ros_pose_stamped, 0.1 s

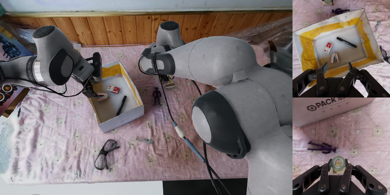R 645 -112 62, 0 1 -100, 99 16 0, 47. L 533 212 147, 3 -18 -98, -99 -13 0, 71. Camera 110 -26 845, 48 0 -88, 0 -100 0
right_pose: {position: {x: 0.6454, y: -0.1115, z: 0.0625}, orientation: {x: -0.646, y: -0.763, z: -0.003, w: 0.001}}
right_gripper: {position: 0.0474}
left_pose: {position: {x: 0.5327, y: 0.2119, z: 0.1466}, orientation: {x: 0.748, y: -0.657, z: 0.071, w: 0.061}}
left_gripper: {position: 0.0710}

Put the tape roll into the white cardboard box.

right_pose: {position: {x: 0.6346, y: -0.0919, z: 0.0891}, orientation: {x: -0.660, y: -0.752, z: 0.000, w: 0.000}}
right_gripper: {position: 0.0068}
left_pose: {position: {x: 0.5053, y: 0.2329, z: 0.1593}, orientation: {x: 0.785, y: -0.614, z: 0.068, w: 0.056}}
left_gripper: {position: 0.0715}
